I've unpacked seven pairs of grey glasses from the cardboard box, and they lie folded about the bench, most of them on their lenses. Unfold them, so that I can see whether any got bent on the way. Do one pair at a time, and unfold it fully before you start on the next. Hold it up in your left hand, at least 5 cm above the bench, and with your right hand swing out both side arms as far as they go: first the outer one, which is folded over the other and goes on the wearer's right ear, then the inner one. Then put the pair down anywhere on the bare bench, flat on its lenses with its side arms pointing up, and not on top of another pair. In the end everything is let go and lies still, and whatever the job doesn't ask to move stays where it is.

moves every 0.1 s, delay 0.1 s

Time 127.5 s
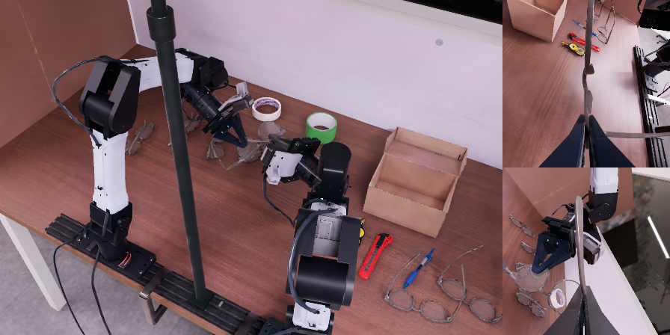C545 R514678458434496575536410526002 L503703473569554451467464413017

R499499498 L499498502499498500522
R500498499503500498499 L497497505496495502500
R500497498503500498498 L494494510496494502500
R499498497502500499499 L492491514498494502500
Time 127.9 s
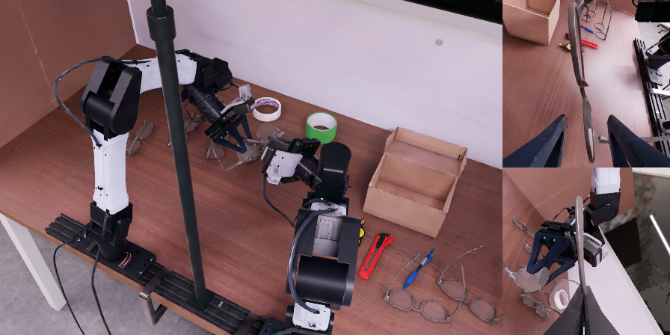C545 R514679457434496575537411528002 L504704472568555451462469413039

R501496500 L486485520498494502500
R503494502503502499499 L479483525497494503500
R508488509502505501499 L476483526497494502500
R513482516501507503499 L477483525499494501500
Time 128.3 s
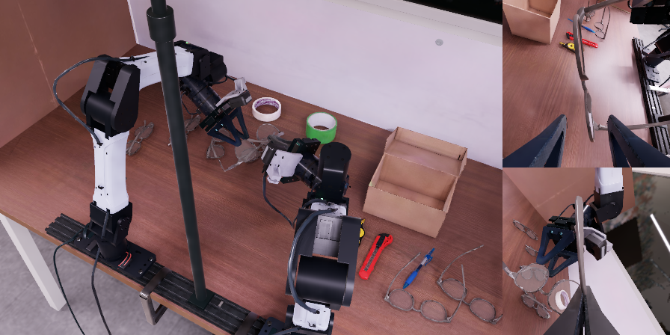C545 R514678457434496575538412529002 L500700475567556451462468413039

R522479525498512507499 L480485522499494500500
R529482530494516510499 L484487519499494500500
R535484533492520512499 L487491516498494501500
R539483533493521513499 L489493514498494501500
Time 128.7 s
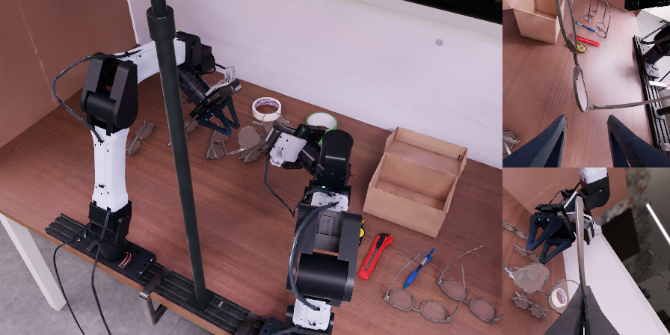C545 R519672465441495581549418530002 L495696480567557452461472412039

R542482532494523514499 L490493513497493502500
R544484531493523515499 L491493512497493502500
R545486529493523516499 L491494511496492502500
R546486528494523516499 L491495511496492502500
